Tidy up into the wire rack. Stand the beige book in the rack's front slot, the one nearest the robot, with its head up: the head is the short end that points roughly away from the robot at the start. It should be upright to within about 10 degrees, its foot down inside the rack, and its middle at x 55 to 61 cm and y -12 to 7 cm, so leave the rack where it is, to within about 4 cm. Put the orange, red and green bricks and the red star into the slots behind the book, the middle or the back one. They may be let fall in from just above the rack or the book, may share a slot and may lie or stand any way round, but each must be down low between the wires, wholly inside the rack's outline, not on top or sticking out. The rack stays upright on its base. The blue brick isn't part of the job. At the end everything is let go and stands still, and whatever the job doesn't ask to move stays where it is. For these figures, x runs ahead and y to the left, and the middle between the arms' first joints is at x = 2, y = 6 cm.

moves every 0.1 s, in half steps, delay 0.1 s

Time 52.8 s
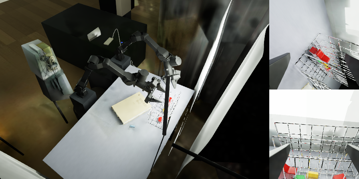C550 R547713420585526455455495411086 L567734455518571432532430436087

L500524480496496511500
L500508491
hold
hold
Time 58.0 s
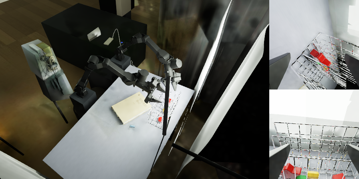C550 R546713419585527455454496411086 L567735452516570431535430437086

R431512433525512515500
R409516424531516519500
R392518425538520520500
R377522432543524520500
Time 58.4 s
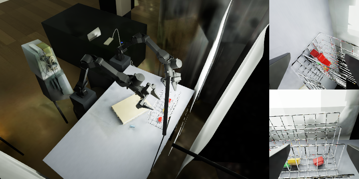C550 R531715406576544453445506417086 L567735452516570431535430437086

R372522445542526518500
R377520461538524515500
R393518475535522512500
R417514488528518509500
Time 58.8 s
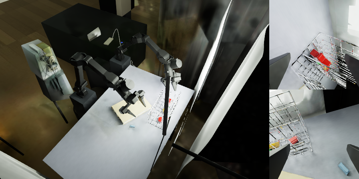C550 R506718395562565455430520432086 L567735452516570431535430437086

R449508495518512505500
R479502499507504501500
R496502500
hold
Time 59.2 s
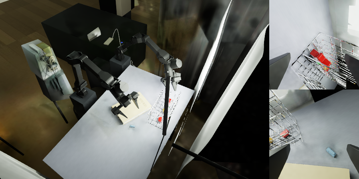C550 R497719394557571458424526440086 L567735452516570431535430437086

hold
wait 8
R502502499501500502500
R505512497504500509500
R508526494510500517500
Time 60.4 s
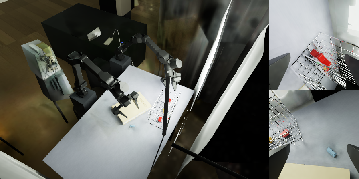C550 R498719394556572459424525440086 L567735452516570431535430437086

R508538494516500525500
R508548494520500533500
R505552496522500536500
R502554499524500537500
